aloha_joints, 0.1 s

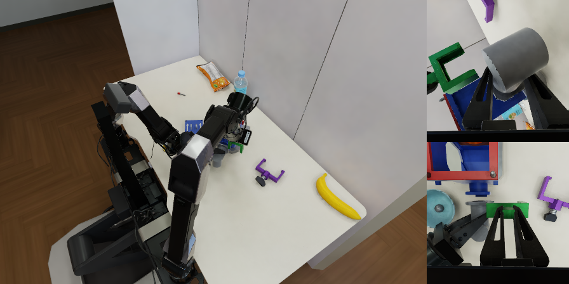R joints 27 113 -112 60 3 -5, 354 -124 165, 43 28 -86, 56 -83 1, 14. L joints -66 125 -74 -15 37 82, 306 -92 71, 84 -33 -44, -28 42 -86, 36. Camera -15 -563 831, 34 54 -77, 85 -53 0
[-1.144, 2.175, -1.291, -0.266, 0.646, 1.440, 0.37, 0.467, 1.971, -1.961, 1.047, 0.056, -0.079, 0.14]

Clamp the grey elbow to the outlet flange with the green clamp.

[-1.144, 2.175, -1.291, -0.266, 0.646, 1.440, 0.00, 0.467, 1.971, -1.961, 1.047, 0.056, -0.078, 0.00]
